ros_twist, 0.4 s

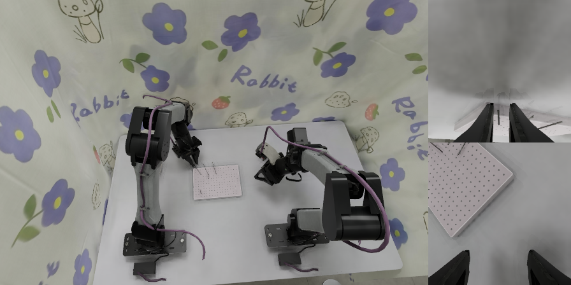R 211 -142 74, 18 56 -81, 71 -64 -29, 46. L 292 103 21, -40 -24 -89, 51 -86 0, 13. Camera -149 37 898, 52 -2 -86, -6 -100 -1

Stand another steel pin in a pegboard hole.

right_twist: {linear: {x: 0.000, y: 0.000, z: 0.000}, angular: {x: 0.00, y: 0.00, z: 0.00}}
right_gripper: {position: 0.046}
left_twist: {linear: {x: -0.002, y: -0.001, z: 0.000}, angular: {x: 0.00, y: 0.00, z: 0.00}}
left_gripper: {position: 0.012}
